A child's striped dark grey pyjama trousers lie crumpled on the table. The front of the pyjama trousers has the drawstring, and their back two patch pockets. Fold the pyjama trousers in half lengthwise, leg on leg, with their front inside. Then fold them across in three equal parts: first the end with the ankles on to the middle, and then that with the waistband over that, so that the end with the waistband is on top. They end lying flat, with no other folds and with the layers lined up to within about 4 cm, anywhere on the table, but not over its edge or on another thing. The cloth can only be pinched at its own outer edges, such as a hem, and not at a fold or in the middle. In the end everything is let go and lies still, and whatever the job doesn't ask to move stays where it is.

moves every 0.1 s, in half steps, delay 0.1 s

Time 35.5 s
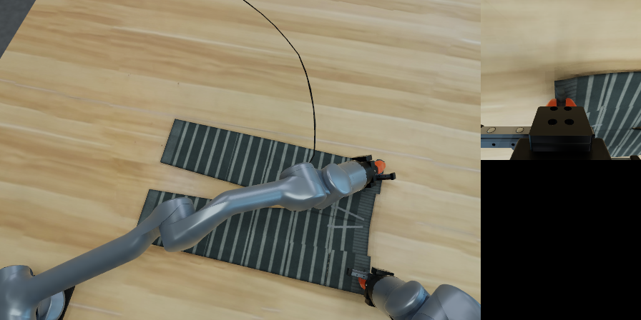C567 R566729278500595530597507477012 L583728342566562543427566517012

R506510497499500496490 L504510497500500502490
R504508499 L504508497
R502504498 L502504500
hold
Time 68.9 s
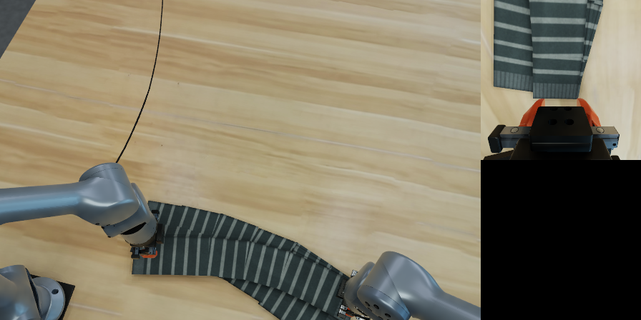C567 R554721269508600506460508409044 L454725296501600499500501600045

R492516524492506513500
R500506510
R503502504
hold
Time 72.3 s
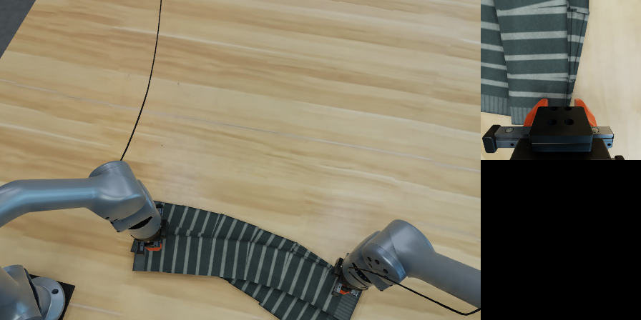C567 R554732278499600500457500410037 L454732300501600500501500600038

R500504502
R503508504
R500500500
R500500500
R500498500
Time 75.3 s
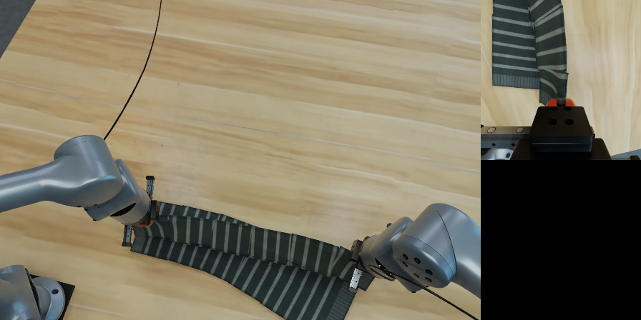C567 R555697283505599514463515408012 L454705304502599510503490599012

R503496516502498500490 L503498516
R505496515 L502498514
R504496513502498500490 L502496512
R502498512 L502496510
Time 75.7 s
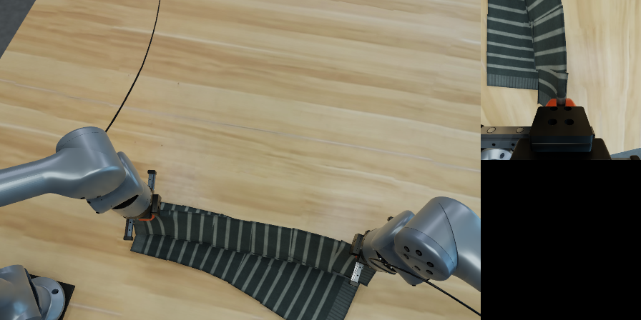C567 R556696285505599515464516408012 L455704307502599510503490599012

R502498512502498500490 L502498510
R502498512 L499498508
R502498512 L499498508
R502498512502498500490 L502498510500502500490
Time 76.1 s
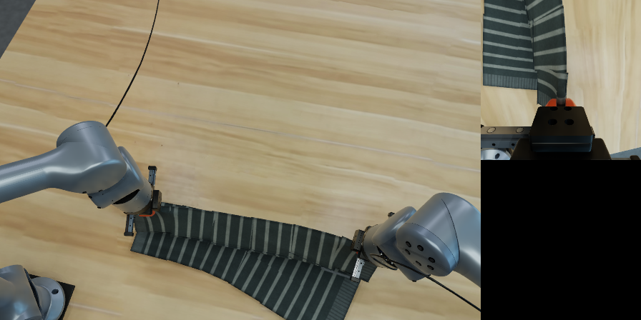C567 R556696287505599516465517408012 L455703309502599510503490599012

R504496510 L502498510
R504496510 L501498508
R502496512502498500490 L501498508
R502498512 L503498508
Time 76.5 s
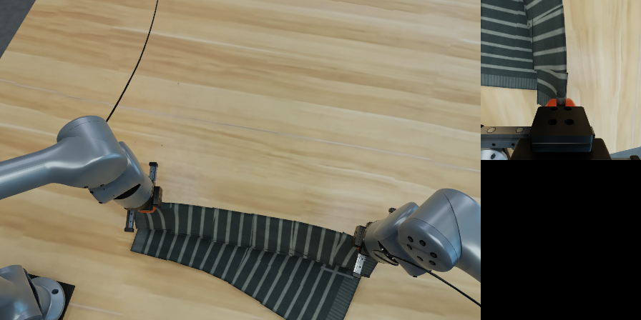C567 R557695289505598517467518407012 L455703310502599510504490599012

R502498510 L503498508
R502498510502500498490 L501498508
R501498506 L501500504
hold
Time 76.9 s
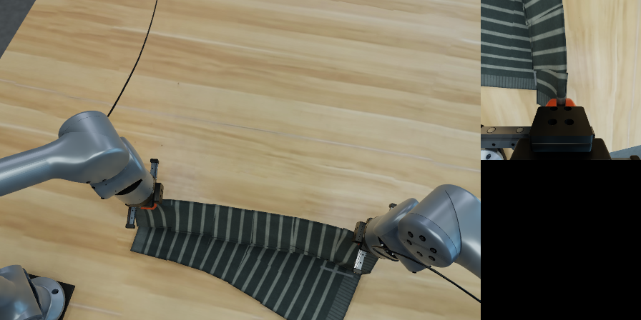C567 R557694291506598518467519407012 L456702312502599510504490599012

hold
hold
R502502512500496500490 L502500512498502500490
R506504523498494500490 L504502522
R507504529498496502490 L504502526
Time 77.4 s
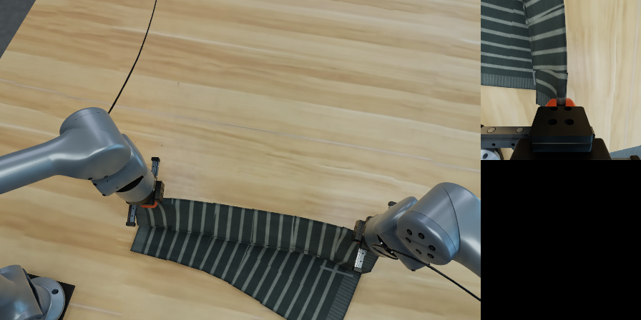C567 R557695292506598518470519407012 L456702313502600510505490599012

R507504531498496502490 L506502525500502500490
R507504529 L504502526
R507506529498496500490 L504502526
R507506529498494500490 L504500526500502500490
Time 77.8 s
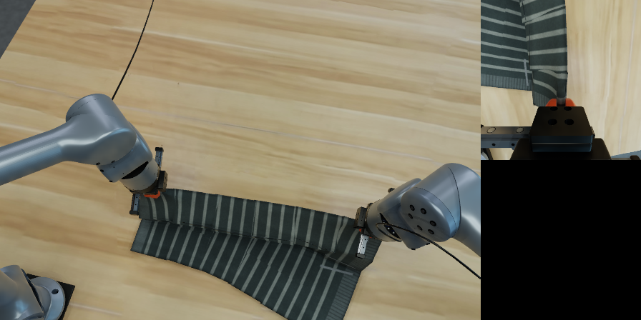C567 R559695298504598517473518405012 L457703318502600510506490599012

R507504529 L504500526
R507506529498496500490 L504502524
R507508529 L504506524
R509508529498496500490 L506506523500502500490
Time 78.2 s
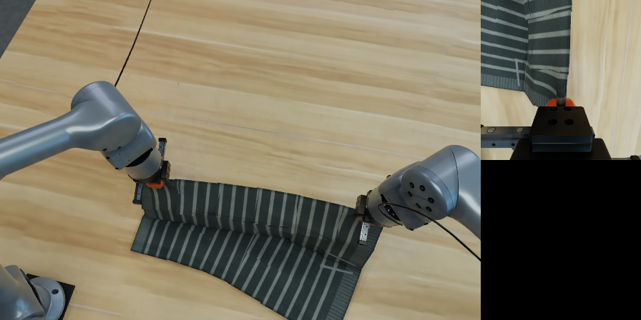C567 R560697304504599516477517404012 L458703323502600510507490599012

R507508527498494502490 L506504525
R507508529 L506504525
R507508529498496500490 L504504526500502500490
R507508529 L504506524
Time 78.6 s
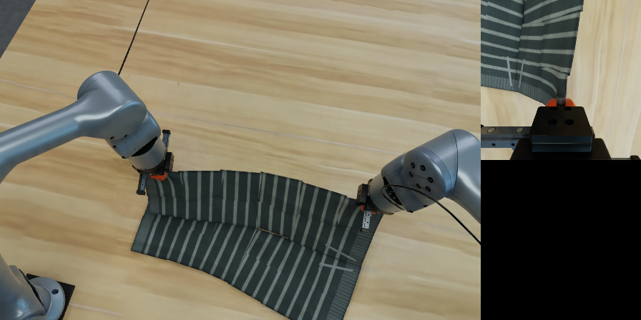C567 R561698310502599515480516403012 L459704328502600510509490599012

R507510527498496500490 L504506524
R507510527 L504506524
R507512527500498500490 L504506522500502500490
R507512527500496500490 L504508522
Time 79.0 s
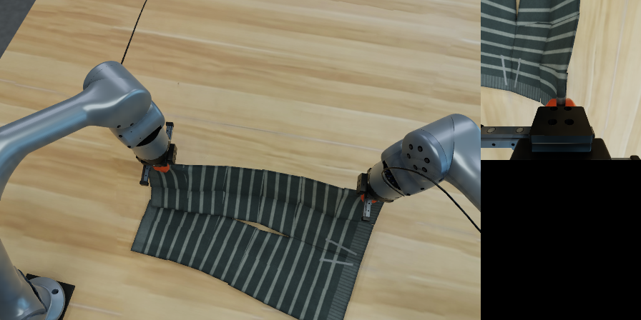C567 R562700315502599515483515403012 L460705333502600510510490599012

R507512527 L506508521
R507512527500498502490 L506508523
R507512527500496502490 L504508524
R507512527 L504508524500502500490
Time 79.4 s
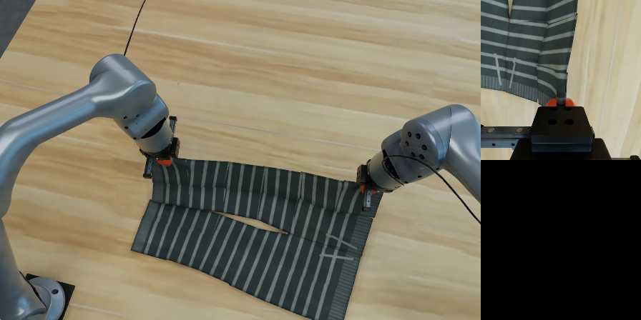C567 R563702320501599515486515402012 L461707337502600510511490599012

R507512527500498500490 L506508521
R506514525 L506510521
R506516525 L504512522
R506516525 L504512522
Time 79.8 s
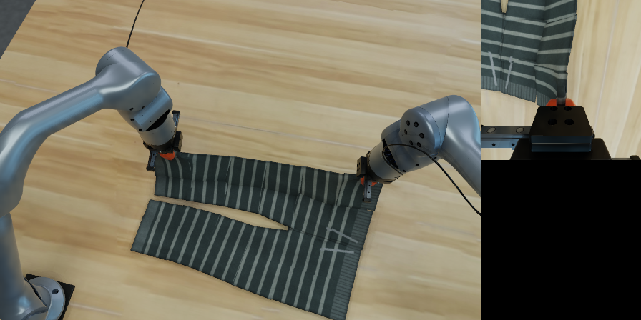C567 R564705325501599515487515402012 L462708341502600509512490599012

R506516525 L504512522
R507516527 L506512521
R507516527 L504512522
R506516525 L504512522
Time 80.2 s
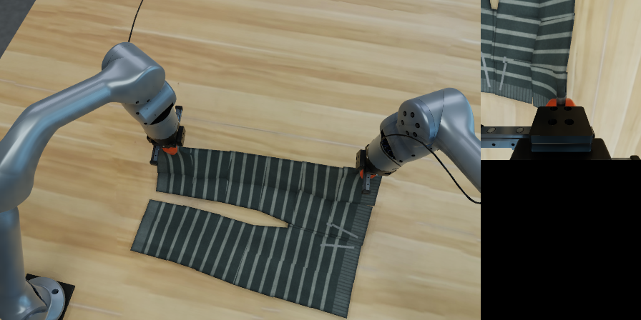C567 R565708331501599515487515402012 L463711345502600509512490599012

R506516523 L504512522
R506518523 L505514519
R504520524 L505516519
R506520523 L503516520
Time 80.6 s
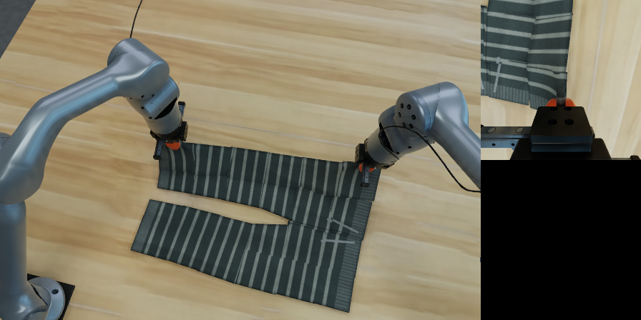C567 R566711335501599515487515402012 L464714349502600509512490599012

R506520521 L503516520
R506520521 L503518520
R506520521 L505518519
R506520523 L503516520
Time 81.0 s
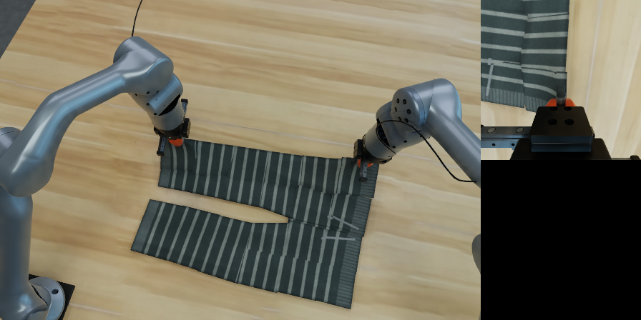C567 R567715339501599515487515402012 L465717353502600509512490599012

R506520521 L503516520
R502512514 L502510512
R504510511 L502510510
R504512513 L504512513
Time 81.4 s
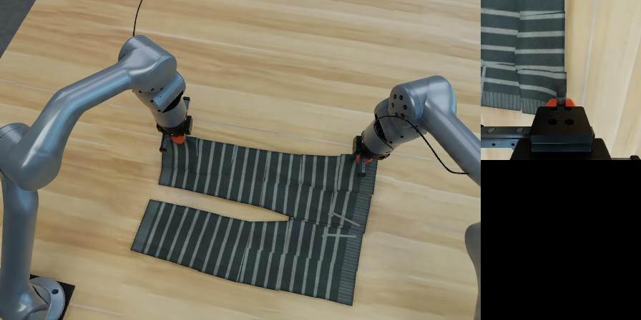C567 R568719343501599515487515402012 L465720356502600509512490599012

R504516513 L502514514
R502514514 L502512512
R502514514 L502510512
R504512511 L502510512
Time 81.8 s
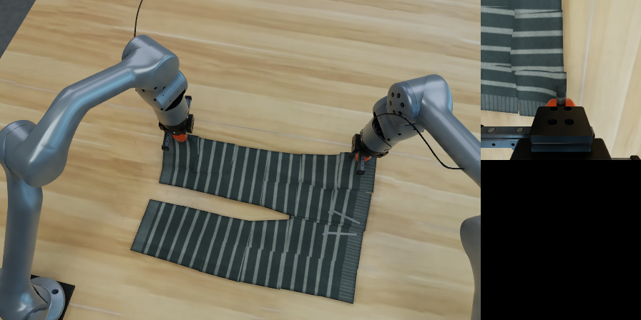C567 R568721345501599515487515402012 L466722358502600509512490599012

R504510510 L502508510
R504508510 L501508508
R504508510 L503508508
R503508508 L501506508
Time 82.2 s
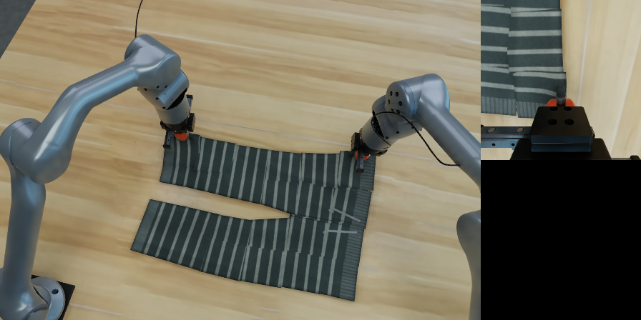C567 R568723347501599515487515402012 L466724360502600509511490599012

R501508508 L501506508
R501508508 L501506508
R503508508 L501506508
R503506508 L501506508
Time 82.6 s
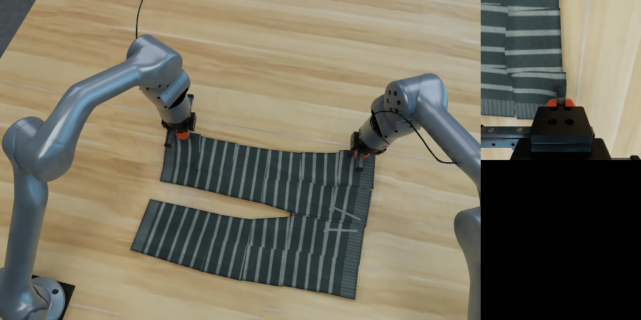C567 R569725348501599515487515402012 L466725361502600509512490599012

R503506508 L501506508
R501508508 L501506508
R503508508 L501506508
R503508508 L501506508
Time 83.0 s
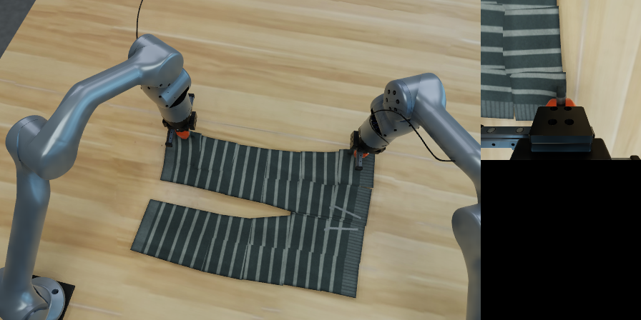C567 R569726349501599515487515402012 L467726362502600509512490599012

R503506508 L501506506
R501502506 L501504504
hold
hold
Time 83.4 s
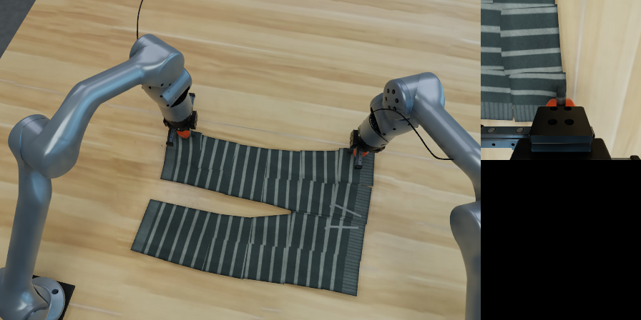C567 R569727351501599515487515402012 L467727363502600509511490599012

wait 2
R501486496508498499490 L500488498508500499490
R499470492516498497490 L499476494516502497490
R495444481526500496490 L497458482528502497490
R492430475532500497490 L496448476536502496490
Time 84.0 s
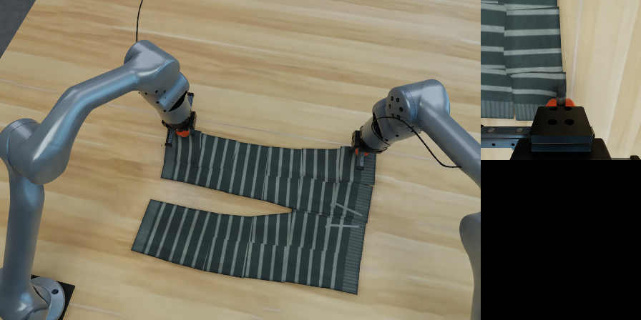C567 R569723350502597523488523403012 L467724363503598518512482598012

R490426465536500496490 L496444466535506494490
R491430461536500496490 L494446465535506494490
R485436450536500496490 L491450461537506494490
R485440446536502496490 L491454457537506494490
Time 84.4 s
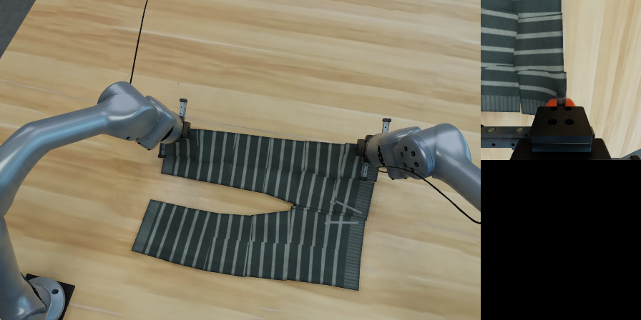C567 R568709344506588547488547413012 L465714358508590543513456589012

R486458454526500498490 L492468463526506496490
R488474466516498497490 L497482472516504497490
R493482473512500498490 L497488480514502498490
R492482475514500498490 L497488480514504498490
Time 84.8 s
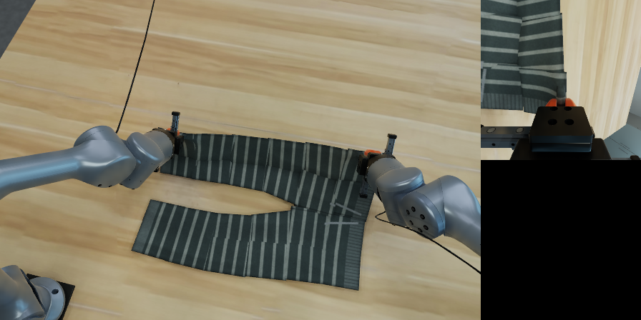C567 R566702336508579561489562422012 L464709352512580558514441579012

R492482475514500498490 L497486480514504498490
R493488481508498501490 L497490484510502498490
R493490481510500500490 L497492484510502498490
R494488477512500498490 L497492482514502498490
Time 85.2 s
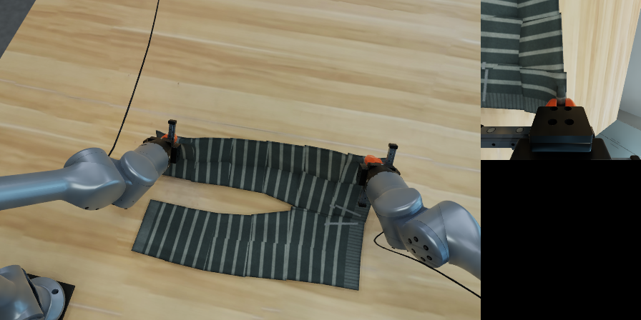C567 R565699332509573568489568428012 L463706348514575565515434573012

R489488471512498498490 L496492478513504496490
R491486473514500498490 L496490478513504496490
R491488471514500498490 L495490481514502498490
R492492479510500498490 L497494484510502498490
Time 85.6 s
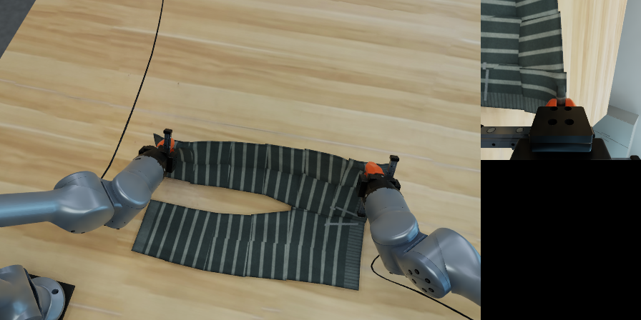C567 R564696327511566574490575435012 L463705345517568572514426566012

R492492479510500498490 L497496482510502498490
R492492475512500500490 L495494481512502498490
R489492469512498500490 L496494476511504496490
R491492469514498498490 L496494476513504496490
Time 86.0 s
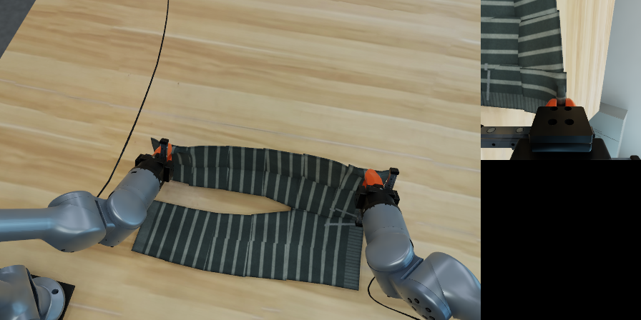C567 R563694323512560579490580441012 L462704342519561577514421560012

R491492471514500498490 L494494477514502498490
R492496477508500499490 L497498482510502498490
R490496477508498499490 L499498482510502496490
R492496475512500498490 L494498479511502496490
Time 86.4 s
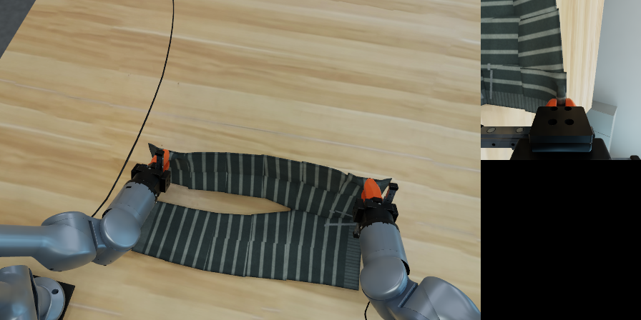C567 R562693318513553584491585448012 L461703338521554582512416552012

R491500471514498498490 L496500476514502498490
R489500469514498498490 L496500476514502498490
R490502467512500498490 L496502474512504498490
R490502477508498499490 L497502480508502499490
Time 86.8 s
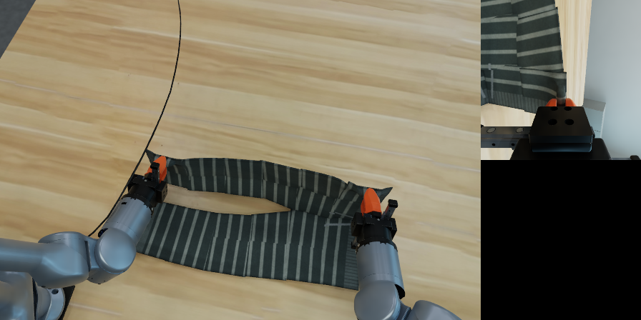C567 R561692312514544589492590457012 L460702334524545586511411544012

R490504477508498497490 L497504480510502498490
R494506475510500496490 L496504478512502498490
R489512471510498498490 L494508475512502498490
R491512471510498498490 L496506476512502498490
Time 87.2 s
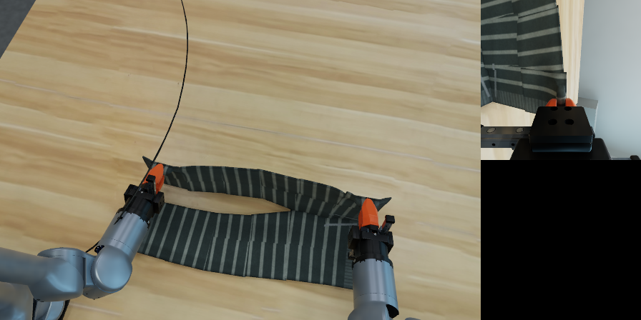C567 R560693308515538591493593463012 L459702330525537589509407536012

R491510471510498496490 L496508476512502498490
R489508473510498496490 L496506476512500498490
R491514473506498497490 L496508476506500501490
R492518475 L498510476
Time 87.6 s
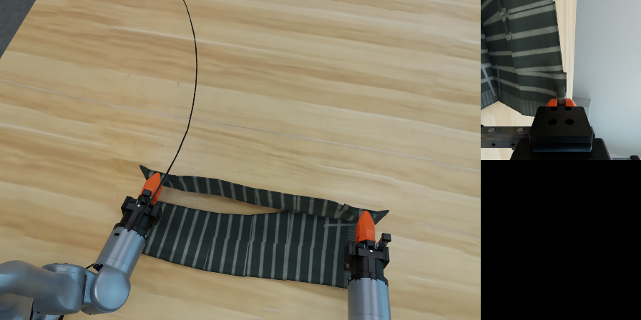C567 R559695302516531594494595470012 L458703325525530592507405529012

R492518475 L498506478502502500490
R492516475 L498506478504502499490
R490514477 L496508476
R490518479 L496510476
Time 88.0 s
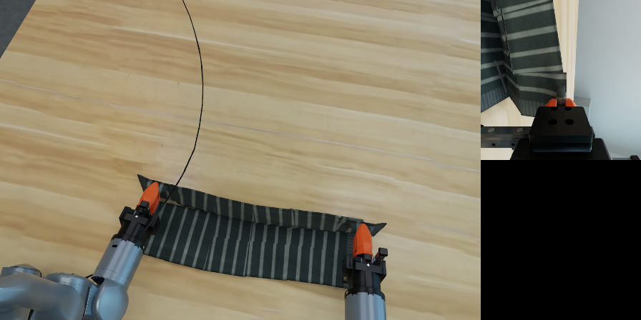C567 R558698297516531594494595470012 L457705321526528592507404528012

R491520481 L501508480
R493518483 L501508482498502500490
R493516485 L499506482
R493516485 L499504484496500501490
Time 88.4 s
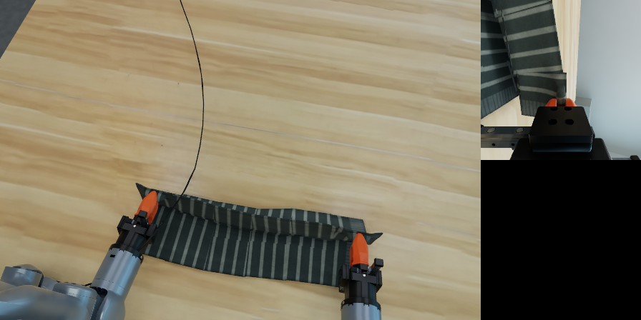C567 R557702294516531594494595470012 L456707317526529592507404528012

R494514487 L500504486
R494510491 L502504489
R496508490 L500504490
R496508490 L500504490
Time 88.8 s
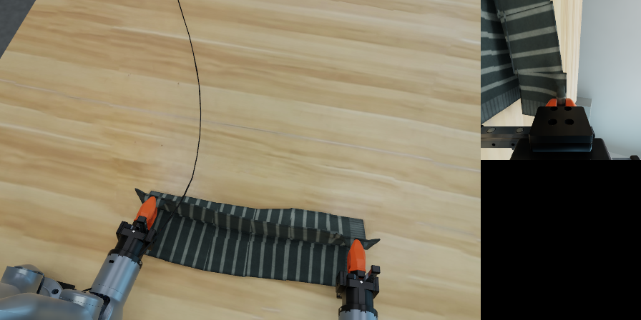C567 R556705292515531594494595470012 L455708315526531592507405530012

R494508491 L500504490
R496508490 L500504490
R497508492 L500502490
R497508492502498500490 L501502492
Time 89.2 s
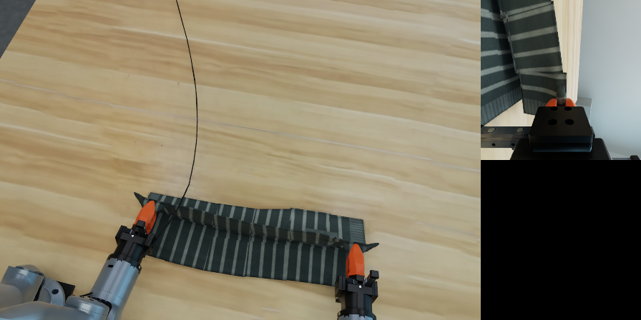C567 R556706290515531594495595470012 L455709313526531592507405530012

R497508492 L501502492
R497506492 L501504492
R497506492 L501504492
R497506492 L499504492
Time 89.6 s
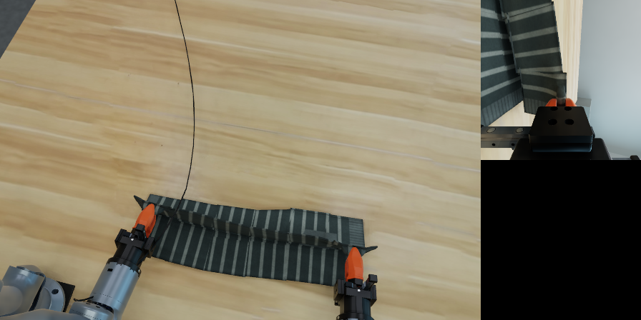C567 R555708289515530594495595471012 L455710311526530592507405530012

R497508492 L499504492
R497508492 L501504492
R497506492502500500490 L501502492
R497506492 L501502492
